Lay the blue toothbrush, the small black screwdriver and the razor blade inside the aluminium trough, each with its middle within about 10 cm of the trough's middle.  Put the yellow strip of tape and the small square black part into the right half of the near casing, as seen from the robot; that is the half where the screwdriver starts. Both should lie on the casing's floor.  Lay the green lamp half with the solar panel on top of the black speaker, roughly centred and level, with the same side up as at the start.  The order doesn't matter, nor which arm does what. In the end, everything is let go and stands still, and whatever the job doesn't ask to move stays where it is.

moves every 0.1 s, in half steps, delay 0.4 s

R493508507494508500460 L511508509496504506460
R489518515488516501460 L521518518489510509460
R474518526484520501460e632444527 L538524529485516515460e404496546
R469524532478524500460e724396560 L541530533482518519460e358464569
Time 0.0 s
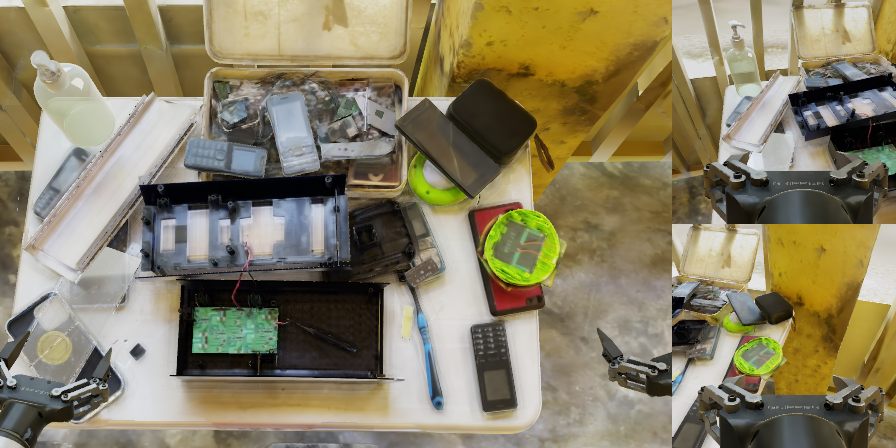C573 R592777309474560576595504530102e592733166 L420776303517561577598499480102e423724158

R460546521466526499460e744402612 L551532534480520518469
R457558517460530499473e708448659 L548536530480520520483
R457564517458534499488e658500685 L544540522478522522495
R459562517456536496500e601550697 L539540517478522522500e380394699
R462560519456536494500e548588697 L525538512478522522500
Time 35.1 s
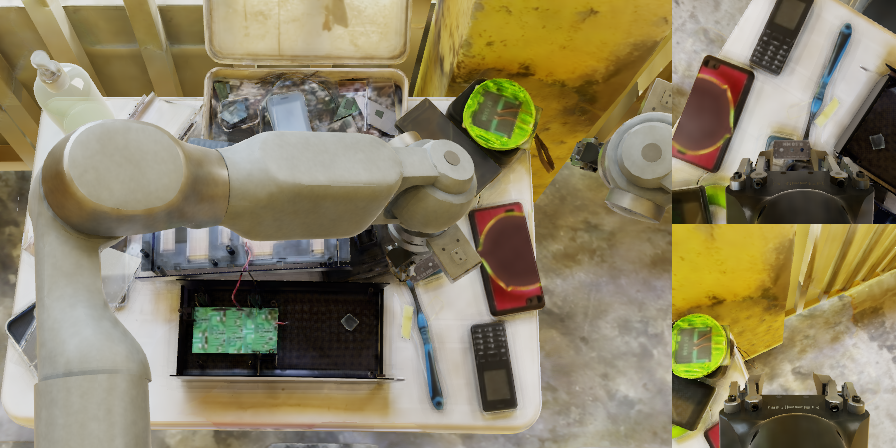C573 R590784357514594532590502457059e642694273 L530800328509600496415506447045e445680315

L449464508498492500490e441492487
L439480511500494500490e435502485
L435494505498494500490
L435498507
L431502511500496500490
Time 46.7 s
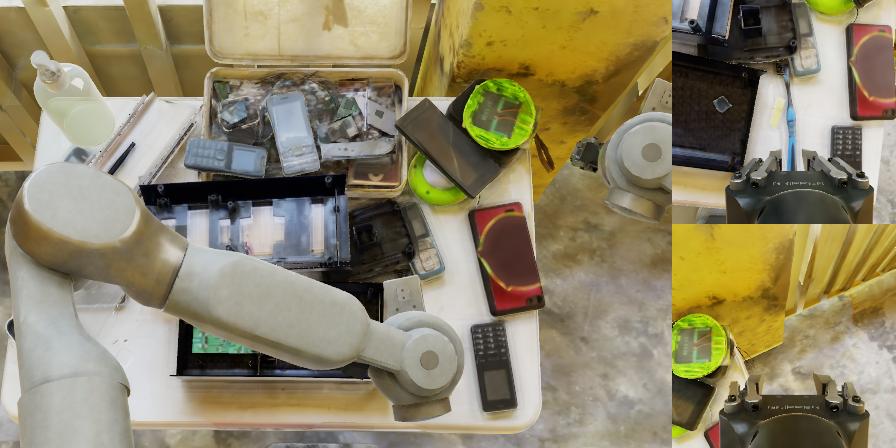C573 R590784357514594532590502457059e642694273 L529802302514597519597483515024e435701312

L504518502
L506532502
L502532502500502500500
L502524504
L502520504
L502518502
L502514500
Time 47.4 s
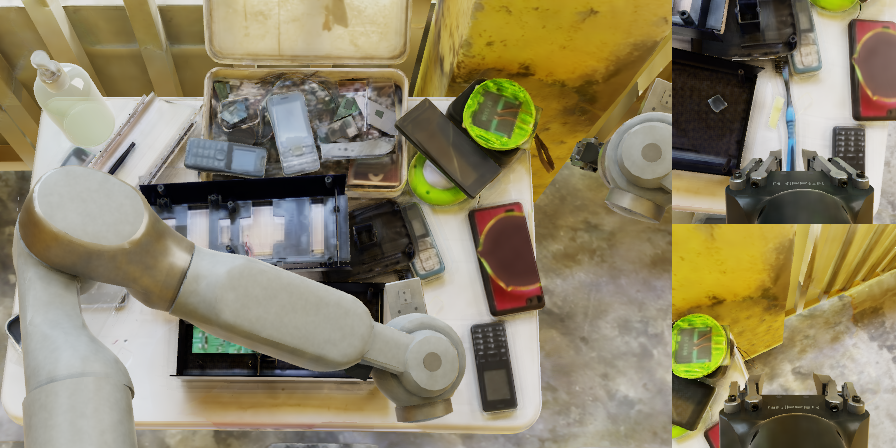C573 R590784357514594532590502457059e642694273 L530807302515597519597483514024e436703312

L502510500
L502510502
L502512502
L500514500
L500508498
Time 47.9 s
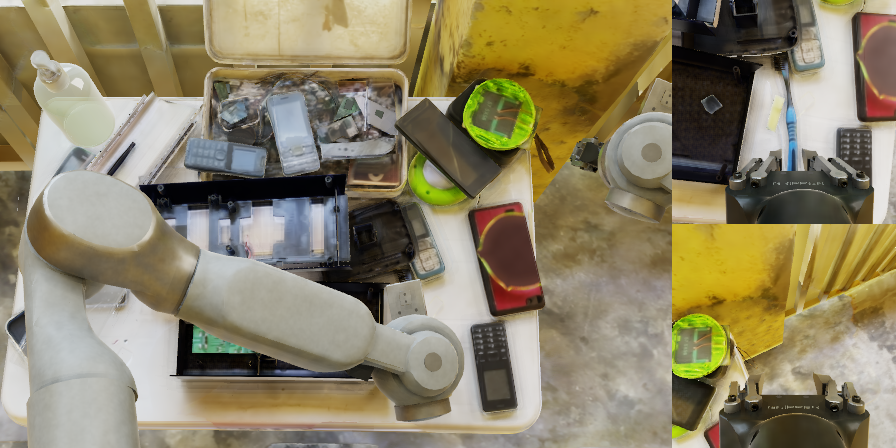C573 R590784357514594532590502457059e642694273 L531810303515597519597482514024e437705312

L498504500498500500475
L498502500498500500475
L498500500500500500486
L498500500500500502486
L498500500500500502486
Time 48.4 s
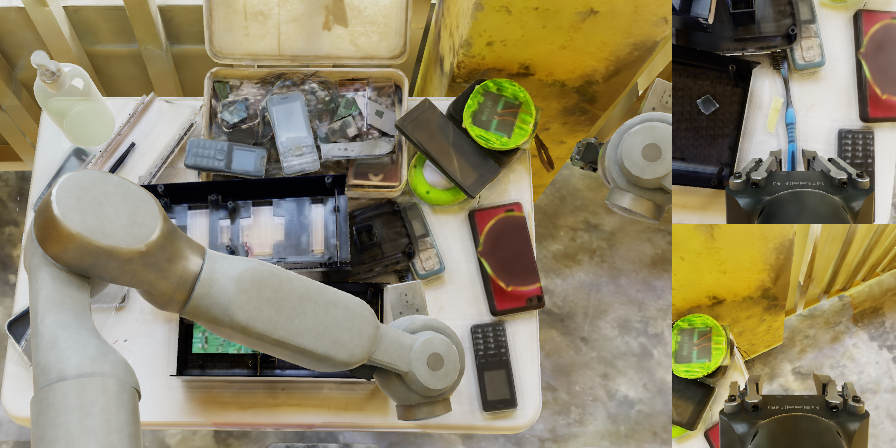C573 R590784357514594532590502457059e642694273 L531812303515597519597482514014e438705312

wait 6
L500498496
L503496490
L505496482
L508498475
L505474482
L501448490
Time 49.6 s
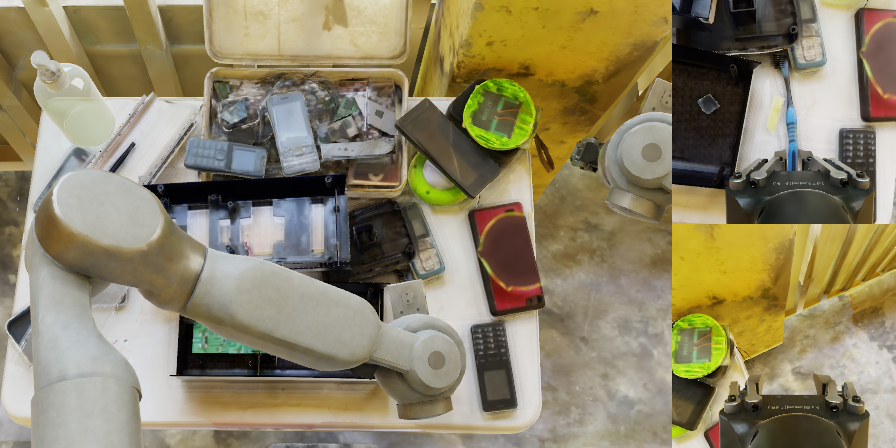C573 R590784357514594532590502457059e642694273 L531812302514597519598483514014e439704313

L506428502502504498490
L504426500500506498490e482476501
Re500488506 L504430500500508498490e482480501
Re500486506 L496432506502510500490
L485430509502512502490
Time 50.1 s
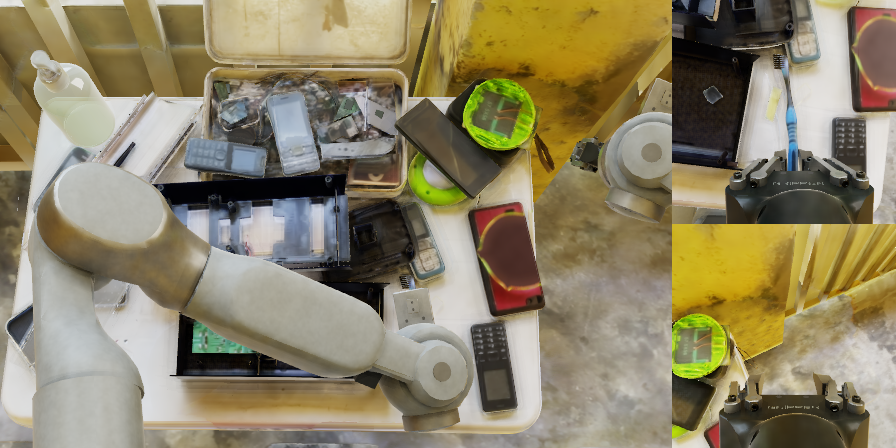C573 R590784357514594532590502457059e642694273 L531804299513597519598484513014e439700313

L483436513502512500490
L466458521502512500490
L448478528500512502490
L445486530500510502490
L445494530502508500490
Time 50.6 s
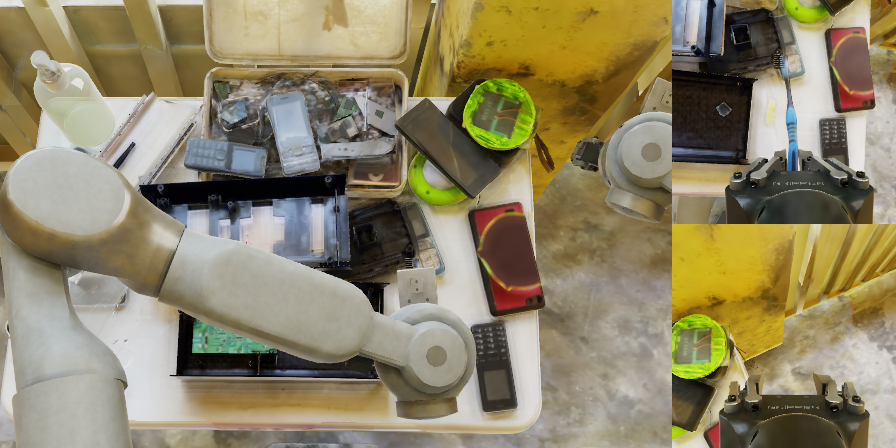C573 R590784358514594532590501457059e642692273 L529787301514597518599485504014e432691313

L441498531502510500490
L439502529500510502490
L443500532500508502490
L441500533502508502490
L443500534502508500490
